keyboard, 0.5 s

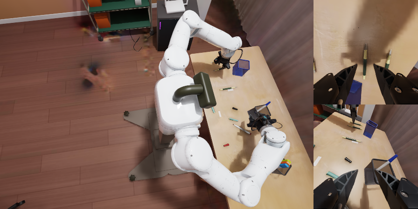R 630 946 259, 14 65 75, 93 -34 12, 44. L 497 1008 669, 16 99 5, -34 0 94, 44. Camera 1060, 0 94 33, 100 0 0

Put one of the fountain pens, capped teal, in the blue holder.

R> a41 f35 s6 k25 q28 l8
